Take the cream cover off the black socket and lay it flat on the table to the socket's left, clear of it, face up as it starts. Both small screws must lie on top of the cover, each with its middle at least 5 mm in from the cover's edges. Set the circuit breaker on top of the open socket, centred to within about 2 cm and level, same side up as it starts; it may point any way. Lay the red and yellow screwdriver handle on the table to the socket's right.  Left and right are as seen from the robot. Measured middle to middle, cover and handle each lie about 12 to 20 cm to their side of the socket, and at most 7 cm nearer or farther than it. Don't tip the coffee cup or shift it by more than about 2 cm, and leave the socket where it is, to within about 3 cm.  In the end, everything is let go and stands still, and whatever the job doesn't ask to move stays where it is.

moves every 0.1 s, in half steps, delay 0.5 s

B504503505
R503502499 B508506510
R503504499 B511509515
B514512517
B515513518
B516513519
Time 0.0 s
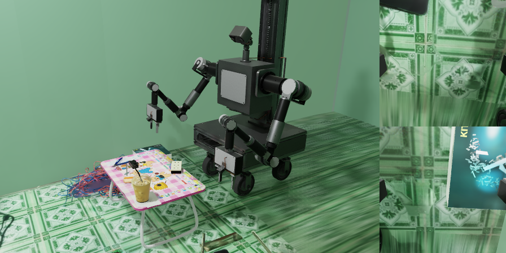C520 R439708796495600500447497585082e487697838 L543707608497600497444501583082e604691641 E500548

B516513519
B516513519
B516513519
B516513519
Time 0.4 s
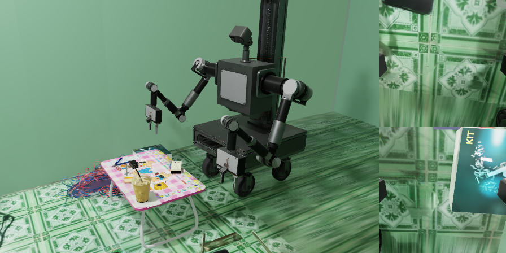C520 R438708790495600500445497584082e485697834 L546707604497600497442501581082e606691639 E500548

B516513519
B515513518
B515513518
B515513519
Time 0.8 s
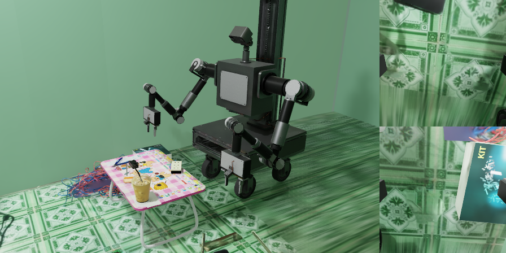C520 R436708779495600500442497582082e481697825 L551707598497600497439501579082e609691634 E500548

B516513519
B516513519
B516513519
B516513519
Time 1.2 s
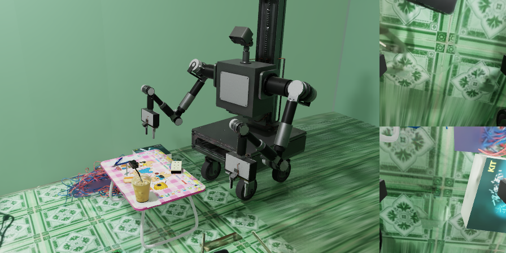C520 R434708768495600500439497580082e478697815 L556707591497600497436501577082e613691630 E500548

B516513519
B516513519
B516513519
B515513519
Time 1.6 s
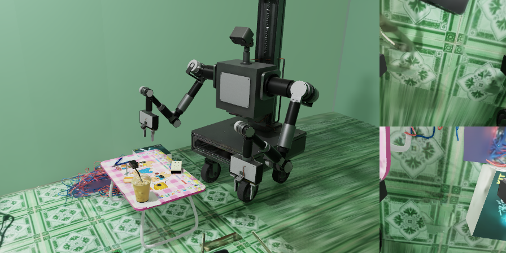C520 R433708756495600500436497577082e475697805 L562707584497600497433501574082e617691625 E500548

B515512519
B515512519
B516512519
B516513519
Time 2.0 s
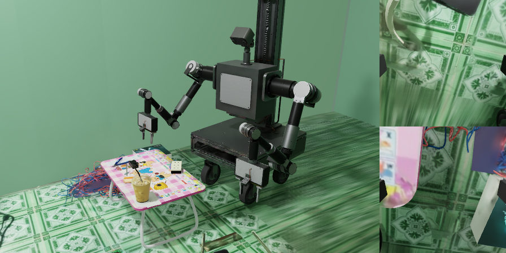C520 R433708747495600499434497575082e473697797 L566707579497600497431501572082e621691622 E500548

B516513519
B516513519
B516513519
B516513519
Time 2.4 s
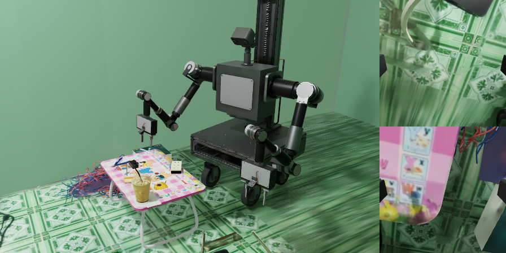C520 R432708736495600499431497572082e471697788 L572707573497600497428501569082e625691618 E500548

B516513519
B516512519
B516512519
B516512519
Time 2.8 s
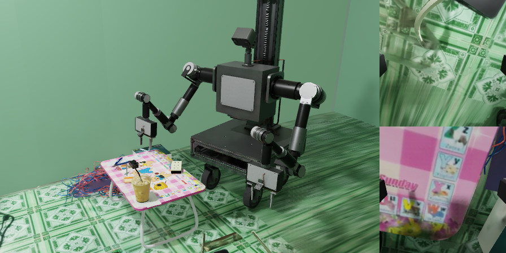C520 R433708725495600499429497570082e469697778 L578707568498600496426501567082e629691614 E500548

B515512518
B515513519
B512509513
B508506509
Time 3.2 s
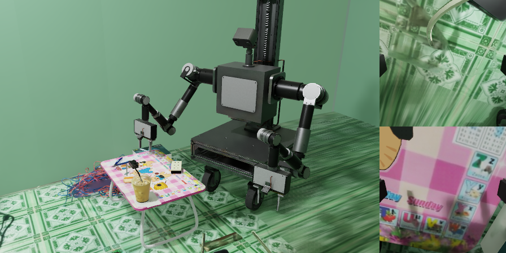C520 R433708714495600499426497567082e468697769 L584707562498600496423501564082e634691610 E500548

B505503505
hold
hold
hold
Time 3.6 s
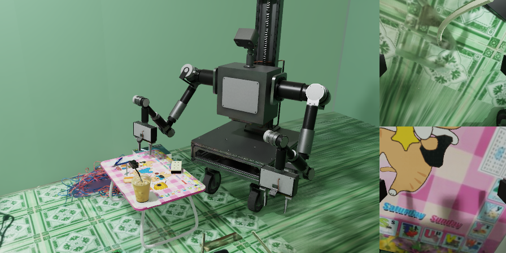C520 R434708704495600499424497565082e467697760 L590707557498600496421501561082e638691607 E500548

hold
hold
R509498488500496500500e499498496
R535494461497482500500e493496488
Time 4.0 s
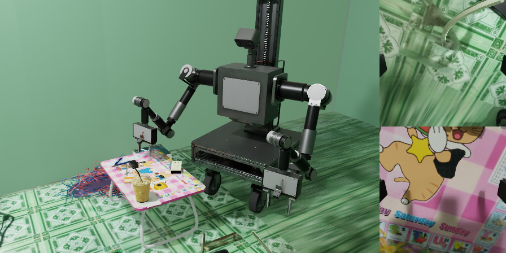C520 R434708700495600499423497564082e466697756 L593707556498600496420501560082e640691606 E500548

R569492429496466501500e489492478
R596494414496456501500e484488469
R618498415497450500500e480484465
R629504434502450499500e478482464
R627512456507450500500e476480465
R609516477507456500500e479480469
R582516492507466500500e483484478
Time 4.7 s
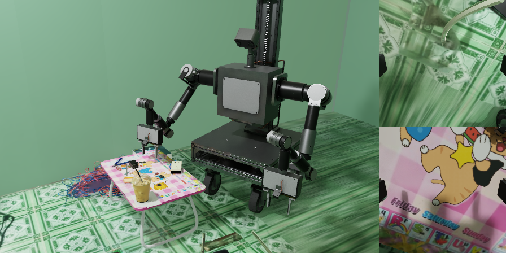C520 R445708690496600496413499549082e465696753 L593707556498600496420501560082e640691606 E500548

R546510500506482501500e489490486
R516504501503494500500e495496494
hold
hold
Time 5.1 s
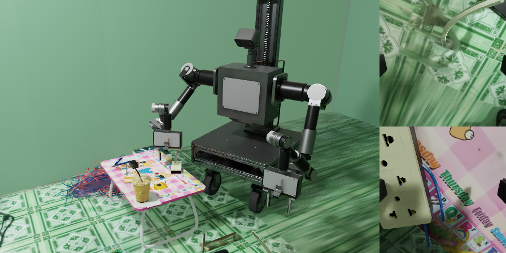C520 R472710678499600497401500514082e460692746 L593707556498600496420501560082e640691606 E500548

hold
hold
R502504499
R502506499
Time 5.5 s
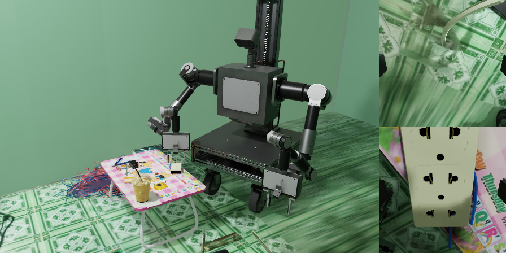C520 R481712677500600501400500502082e458690744 L593707556498600496420501560082e640691606 E500548

R500506500
R500506500
R500508500
R500506500
R500504500
R500504500
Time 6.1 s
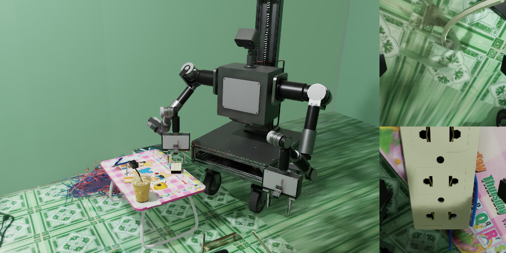C520 R481712677500600500400500502082e458690744 L593707556498600496420501560082e640691606 E500548

R500504500
R500506500
R500506500
R500504500
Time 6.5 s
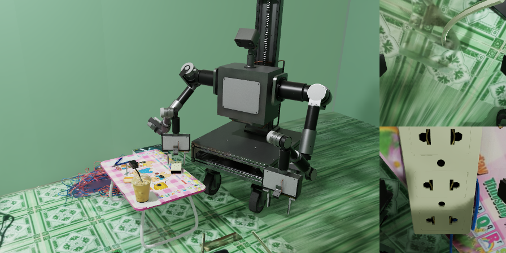C520 R481713677500600500400500502082e458691744 L593707556498600496420501560082e640691606 E500548

R502504499
R500504500
R500504500
R500504500
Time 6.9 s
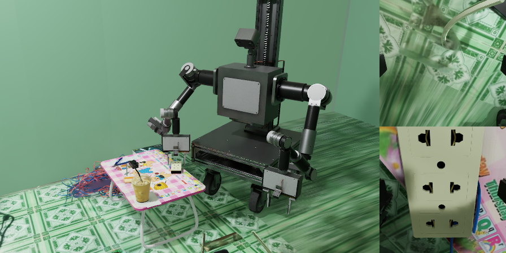C520 R481714676500600500400500502082e458691745 L593707556498600496420501560082e640691606 E500548

R500504500
R501504502
hold
hold
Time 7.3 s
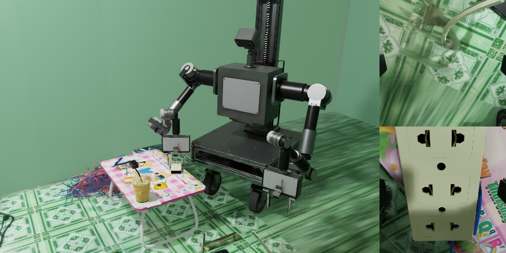C520 R481715676500600500400500502082e459691745 L593707556498600496420501560082e640691606 E500548

hold
hold
hold
R499502498
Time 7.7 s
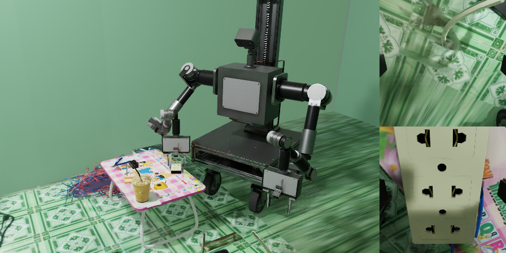C520 R481716676500600500400500502082e459691745 L593707556498600496420501560082e640691606 E500548

R500502500500498500463
R500500500500498500463
R500500500500500500488
R500500500500500500492
R500500500500500500492
R500500500500500500492
R500478500
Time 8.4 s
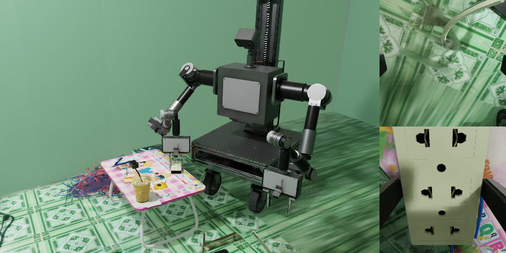C520 R481716676500600500400500502055e459691746 L593707556498600496420501560082e640691606 E500548

R500456500
R513444470500484500490
R526438442500468500490
R518460461498480501490
R506488488
R500500500
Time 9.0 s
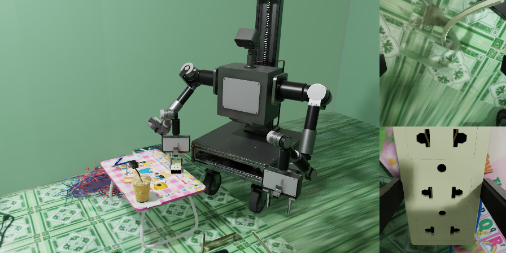C520 R481713677500600501400500502054e458690742 L593707556498600496420501560082e640691606 E500548

hold
hold
R506504488499494498490e504500495
R522518453500478497490e516496475
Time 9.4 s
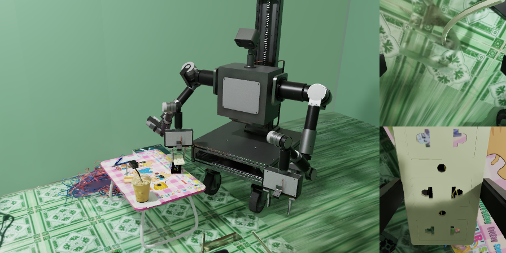C520 R485704669499600500401499487053e458685732 L593707556498600496420501560082e640691606 E500548

R540532417500462497490e529488453
R551540401499452498490e538484441
R552544403500452500490e541482441
R545540420501458502490e537482449
R530526450500472503490e525488466
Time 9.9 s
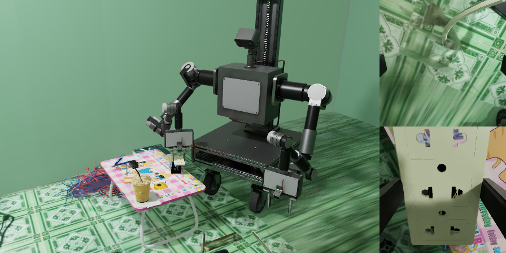C520 R486705667500600500401500483053e459685730 L593707556498600496420501560082e640691606 E500548

R511510482500490503490e510494487
hold
hold
hold
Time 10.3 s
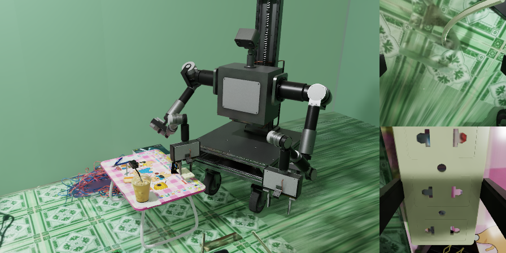C520 R496715645501600500415501448053e466682720 L593707555498600496420501560082e640691606 E500548

hold
R500508500
R499518498
R499520498
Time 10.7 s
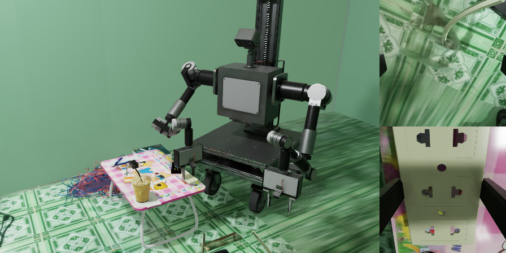C520 R498716643500600500417500444053e469681716 L593707555498600496420501560082e640691606 E500548

R498518501
R498512501
R498508501
R500504500502500499514
R500502500502500499513
hold
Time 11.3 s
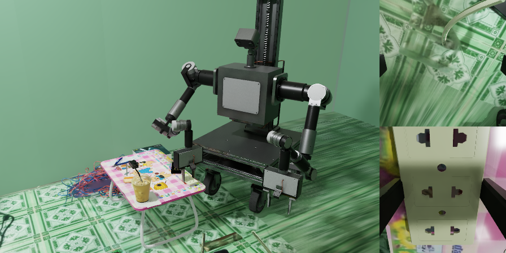C520 R498719642499600500417499444053e469682717 L593707555498600496420501560082e640691606 E500548

hold
hold
hold
R500484500
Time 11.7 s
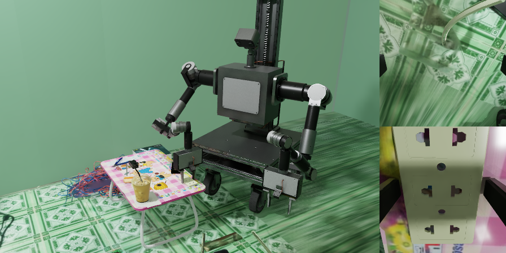C520 R497721642499600500417500444066e469682718 L593707555498600496420501560082e640691606 E500548

R500466500
R478456494500484500460
R454450489499468498460
R468472494498482501478
R490494497498498501489e504500499
Re510506500
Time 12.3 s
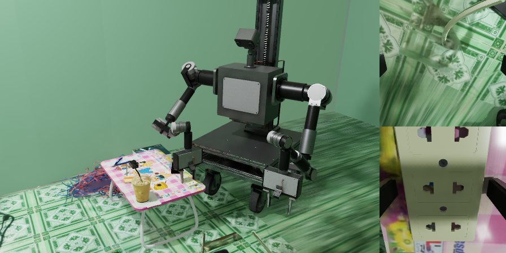C520 R497720643500600501417500444066e468681717 L593707555498600496420501560082e640691606 E500548

hold
hold
hold
R484502495e497498500
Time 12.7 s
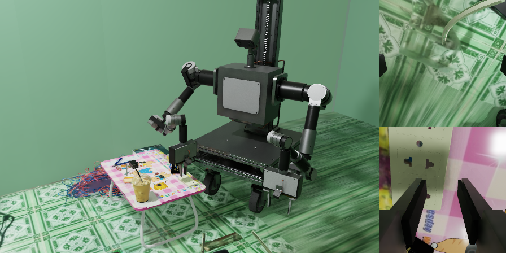C520 R491712641499600500426500433020e464677715 L593707555498600496420501560082e640691606 E500548

R445508484500496500500e484492502
R398516475501494502500e469486506
R367518473501494502500e459482509
R363516481500492500500e458480511
R379514489500494500500e466484511
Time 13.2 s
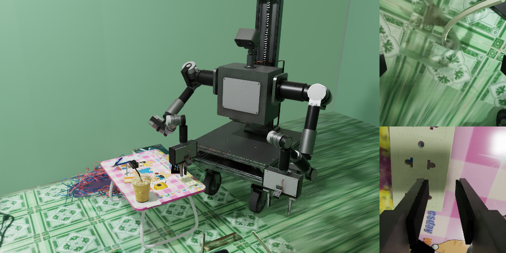C520 R491712641500600500426500433019e464677715 L593707555498600496420501560082e640691606 E500548

R421510495e478488507
R470504500e490496503
R493500500
hold
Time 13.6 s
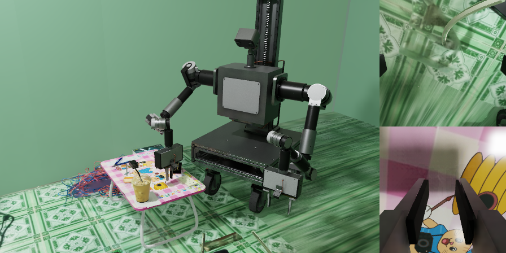C520 R469715636500600500430500428019e459675716 L593707555498600496420501560082e640691606 E500548

hold
hold
R500510500500498500500
R499520498
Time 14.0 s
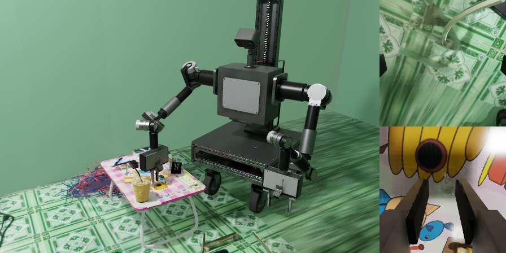C520 R455717635499600501431500428019e454673718 L593707555498600496420501560082e640691606 E500548

R499522498
R499520498
R499514498
R500510500e516510501
R500506500500498500481e514510499
R504502499499498498481
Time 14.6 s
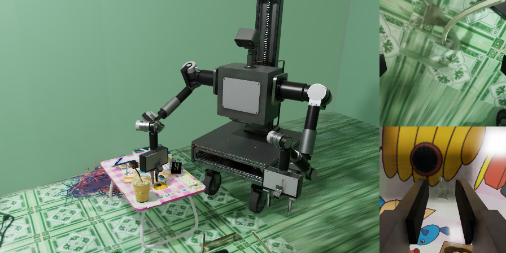C520 R455719634499600500432499427019e454673718 L593707555498600496420501560082e640691606 E500548

hold
hold
hold
R500484500
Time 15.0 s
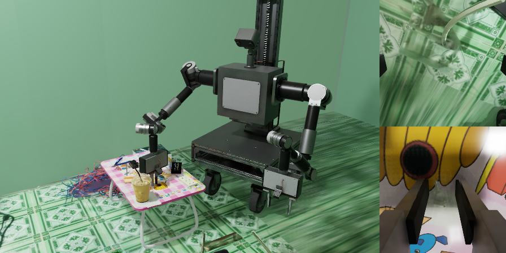C520 R454722634499600500432500426002e456674718 L593707555498600496420501560082e640691606 E500548

R500466500
R521456504500516500499
R543452510500532500499
R532472506500520500499
R507494500e515506496
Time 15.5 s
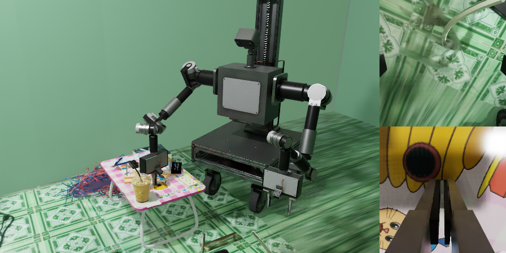C520 R455722634499600500432500426002e456675718 L593707555498600496420501560082e640691606 E500548

Re510506500
hold
hold
hold
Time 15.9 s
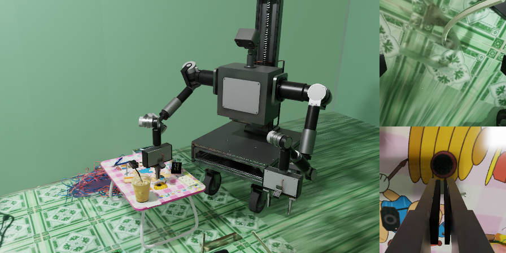C520 R461712635499600500423500436002e458674716 L593707555498600496420501560082e640691606 E500548

hold
hold
R521504504500502500499e511510502
R571510514500510500499e542528503
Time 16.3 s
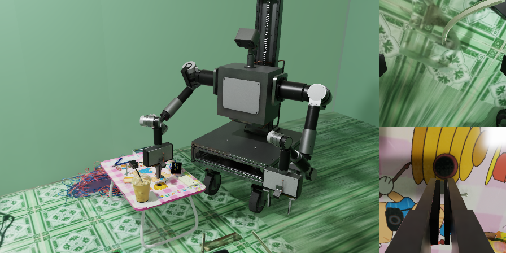C520 R460712635499600500423499437002e459675716 L593707555498600496420501560082e640691606 E500548

R622512528501520502499e579546505
R648508536500524500499e599552508
R636500537498522497499e593546510
R591498527498516497499e563528510
R537500509e527510502
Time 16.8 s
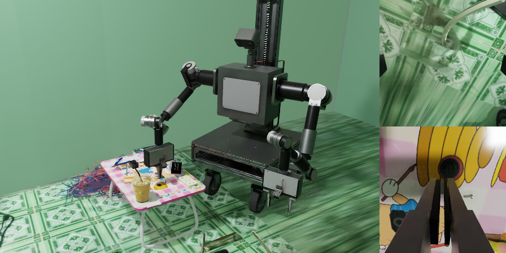C520 R463713636499600500421499439002e462677716 L593707555498600496420501560082e640691606 E500548

R507500502
hold
hold
hold
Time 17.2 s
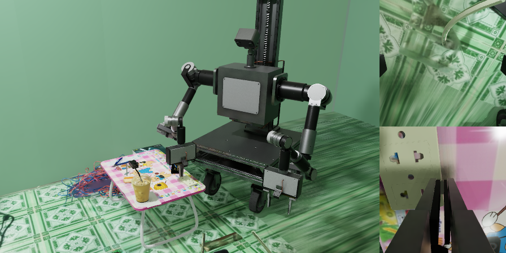C520 R493714644500600500412500453002e479686717 L593707555498600496420501560082e640691606 E500548

R496510501
R492518499
R493520500
R496518501501498502499
R498514501
R500510500
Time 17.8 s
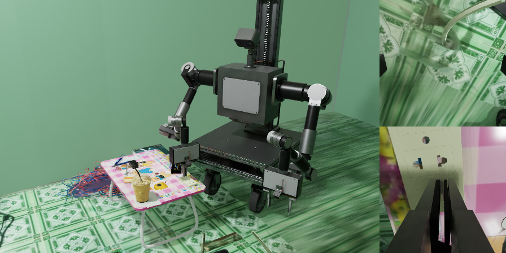C520 R493715644500600500411500454002e481687718 L593707555498600496420501560082e640691606 E500548

R500506500502500499514
R500502500502500499510
hold
hold
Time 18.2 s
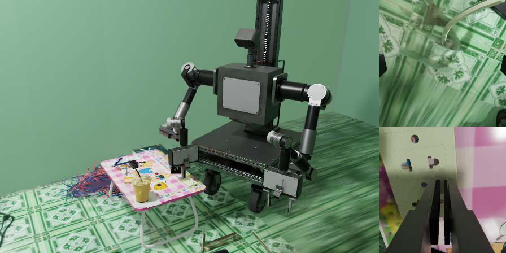C520 R492717644499600500411499454002e481688719 L593707555498600496420501560082e640691606 E500548

hold
hold
R500482500
R500466500
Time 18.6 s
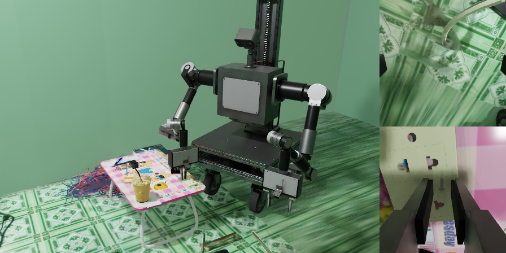C520 R491719644499600501411500454012e481688719 L593707555498600496420501560082e640691606 E500548

R477456493498516501506
R454452489498532501506
R470470493500522500500
R492492496
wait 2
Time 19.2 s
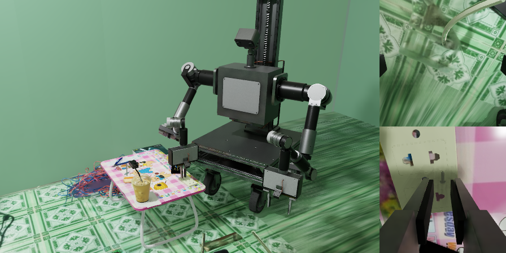C520 R490714644499600501409500458016e480686718 L593707555498600496420501560082e640691606 E500548

hold
R495500496499506498500e500500500
R480500490497522500500e503498498
R460500480497542500500e505496494
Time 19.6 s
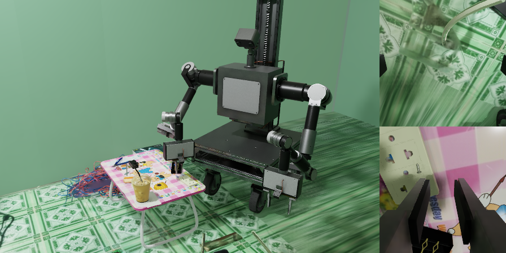C520 R486709643499600500406499467017e479684715 L593707555498600496420501560082e640691606 E500548

R443502475497558500500e507492490
R432506474497570500500e509492488
R426510478499576498500e509492488
R425514487500578497500e509492488
R428518492500574497500e507492490
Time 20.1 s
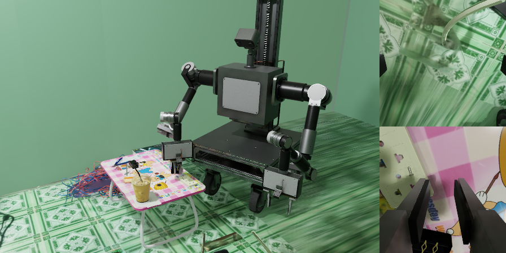C520 R481709641499600499401499483017e480684715 L593707555498600496420501560082e640691606 E500548

R438522497500568497500e506492491
R450522503503558498500e507494492
R462518503503542498500e504494492
R480510503502524499500e502496496
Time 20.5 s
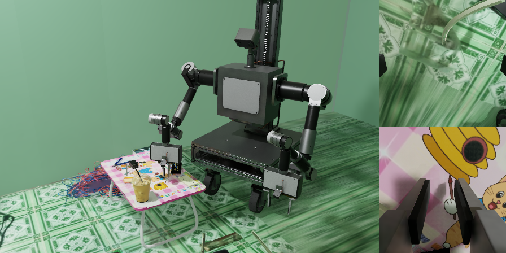C520 R465712636499600498408500540017e481682712 L593707555498600496420501560082e640691606 E500548

R491504502500510500500e502500499
hold
hold
hold
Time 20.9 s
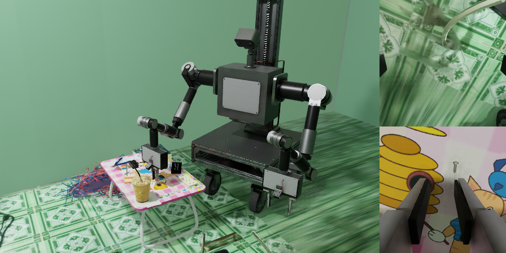C520 R453716636500600500434500576017e482681711 L593707555498600496420501560082e640691606 E500548

hold
R497510502500494500500
R492520503501490502500
R494522502501492502500
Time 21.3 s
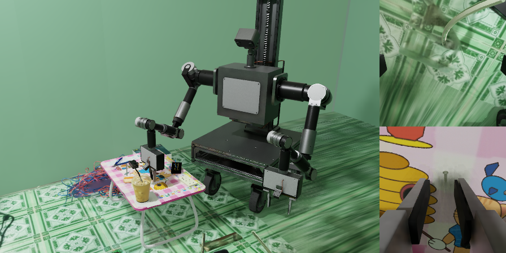C520 R452716636500600500438500578017e483681710 L593707555498600496420501560082e640691606 E500548

R497520502502494499500
R498514501
R500510500
R500506500500500500482
R500502500500500500482e491502504
Re491500504
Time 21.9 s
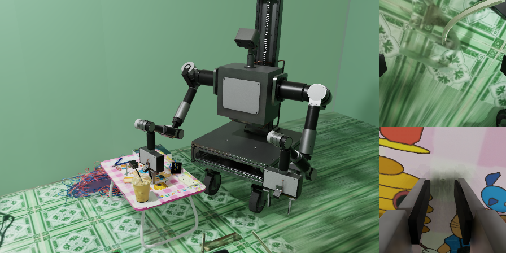C520 R451720636499600500434500575017e482681711 L593707555498600496420501560082e640691606 E500548

hold
hold
hold
R500484500
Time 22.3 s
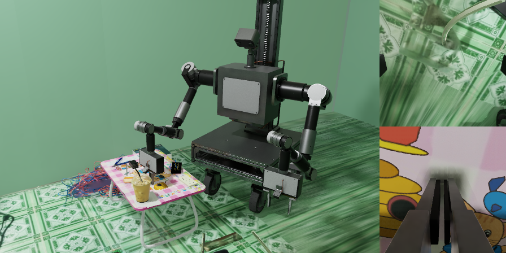C520 R451721636500600500433500574001e482681712 L593707555498600496420501560082e640691606 E500548

R500468500
R523456500500484500500
R544450499498468501500
R529472498498480501500
R506492498
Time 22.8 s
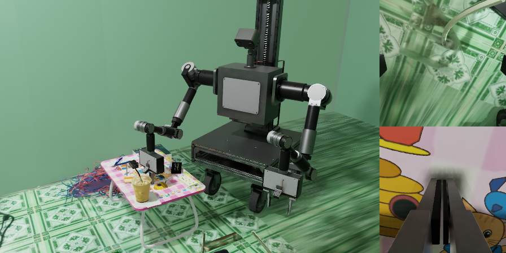C520 R451721636500600500433500574001e481681712 L593707555498600496420501560082e640691606 E500548

hold
hold
hold
R500502500500500500515
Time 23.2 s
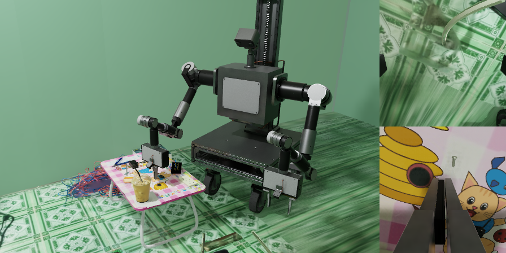C520 R457712637500600500423500564000e481680711 L593707555498600496420501560082e640691606 E500548

R497504500500500500515
R496504501500502500505
R496504501
R497504500
R497502500
R497502500
